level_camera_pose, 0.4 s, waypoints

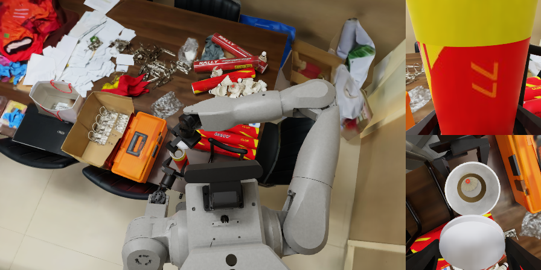R -86 1157 334, -17 98 -12, -74 -4 67, 66. L -120 1326 294, 43 4 90, 90 0 -43, 67. Camera 1575, -1 95 30, 100 1 0
R479789333483598488426496567066 L470832324543504590590500457067

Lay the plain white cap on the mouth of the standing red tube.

R469794324492599486413500550056 L470832324543504590590500457060
